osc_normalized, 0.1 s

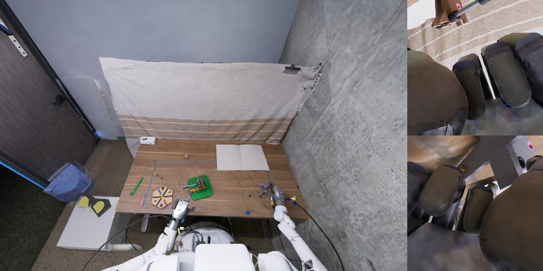R 529 -460 64, 66 45 -61, -56 83 0, 46, tips -17 -139 238, -15 -193 238, 4 -138 136, 28 -137 128, 36 -151 114. L 384 133 179, 63 -36 -69, 76 12 63, 92, tips -67 119 222, -69 224 220, -24 140 124, -1 144 121, 16 150 113. Camera -42 73 1317, 67 -2 -74, -2 -100 1

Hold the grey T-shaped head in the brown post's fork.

[0.000, 0.000, 0.000, 0.000, 0.000, 0.000, 0.08, 0.000, 0.000, 0.000, 0.000, 0.000, 0.000, 0.000, 0.000, 0.000, 0.000, 0.000, 0.000, 0.000, 0.000, 0.000, 0.000, 0.000, 0.000, 0.000, 0.000, 0.000, -0.97, 0.000, 0.000, 0.000, 0.000, 0.000, 0.000, 0.000, 0.000, 0.000, 0.000, 0.000, 0.000, 0.000, 0.000, 0.000]
